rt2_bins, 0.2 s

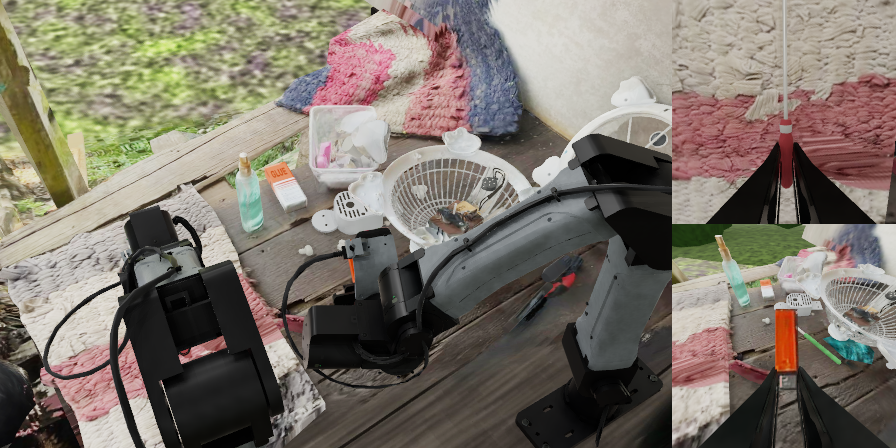R 248 -39 111, 79 -28 -54, -32 -95 3, 21. L 357 191 40, 32 0 -95, 0 -100 0, 14. Camera -227 280 896, 57 -33 -75, -51 -86 -1

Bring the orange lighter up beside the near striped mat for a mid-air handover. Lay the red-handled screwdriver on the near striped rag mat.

0 133 139 120 123 122 136 255 128 128 127 128 128 128 255
